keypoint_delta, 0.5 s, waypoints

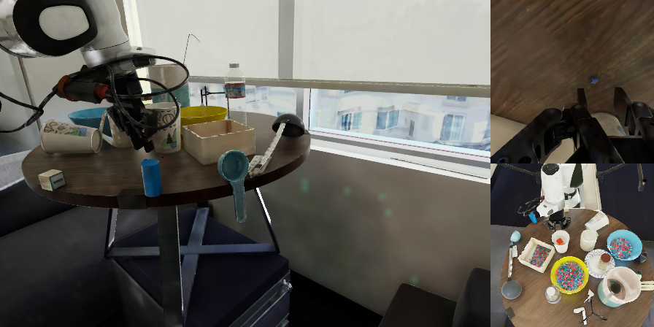R -238 196 633, 10 98 20, -84 -2 55, 34. Camera 234, -1 36 93, 100 3 0

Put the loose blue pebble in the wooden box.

R503516497509500490503503498
